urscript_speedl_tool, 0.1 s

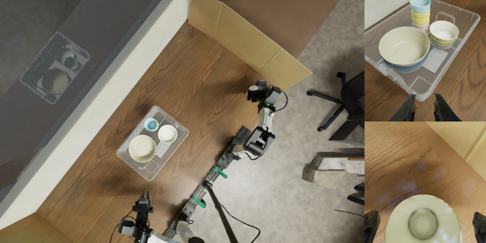R 455 1340 300, -10 75 65, 98 -2 18, 90. L -195 1184 -297, 6 49 87, 100 -1 -7, 20. Camera 1443, 0 100 7, 100 0 0

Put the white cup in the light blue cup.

speedl(in_tool([0.012, 0.004, -0.002, 0.00, 0.00, 0.00]), a=5) # right
rq_move(9) # right
speedl(in_tool([0.000, 0.000, 0.000, 0.00, 0.00, 0.00]), a=5) # left
rq_move(199) # left
